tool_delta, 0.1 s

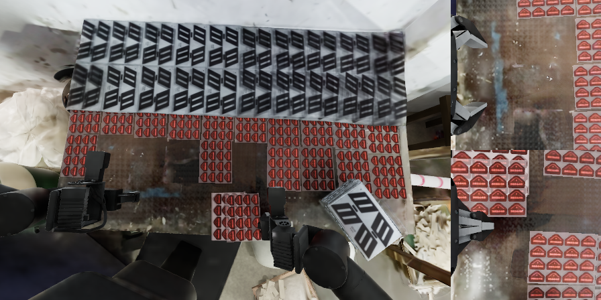R 143 713 -112, 2 99 14, 100 -3 4, 0. L -330 664 -33, 0 100 7, 100 0 -5, 94. Camera 751, 0 99 17, 100 0 0

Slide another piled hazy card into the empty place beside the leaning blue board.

R500499504500500500500 L500500500500500500499
